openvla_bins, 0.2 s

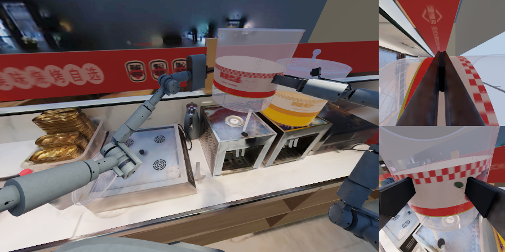R 354 -182 497, -63 -46 63, 77 -24 59, 85. L 138 -302 678, 79 -38 48, -1 -79 -61, 0. Base. Head 9 38. Camera 755, -1 -79 -62

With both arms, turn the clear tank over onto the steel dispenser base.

129 133 133 129 130 125 243 129 134 134 121 123 133 0 128 128 128 128 128
